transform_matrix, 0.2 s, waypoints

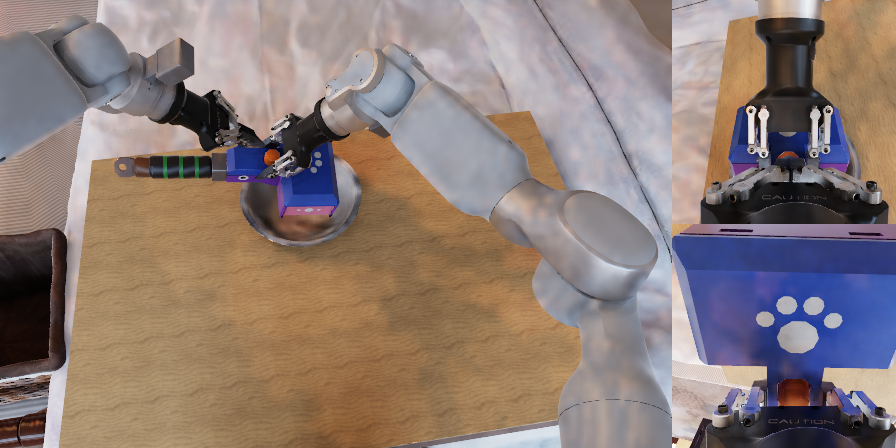R 663 128 245, 7 70 -71, -97 -11 -21, 42. L 650 115 316, 23 -59 -78, -97 -11 -20, 0. Camera 86 -6 977, 53 0 -85, 0 -100 0
right matrix: 0.225 -0.972 0.067 0.663 -0.701 -0.114 0.704 0.128 -0.677 -0.206 -0.707 0.245; gripper: 0.042
left matrix: -0.030 -0.974 0.226 0.650 -0.800 -0.112 -0.589 0.115 0.599 -0.198 -0.776 0.316; gripper: 0.000

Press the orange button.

right matrix: 0.226 -0.971 0.075 0.666 -0.704 -0.109 0.702 0.126 -0.673 -0.212 -0.708 0.246; gripper: 0.028
left matrix: -0.032 -0.974 0.224 0.652 -0.800 -0.109 -0.590 0.108 0.599 -0.198 -0.776 0.309
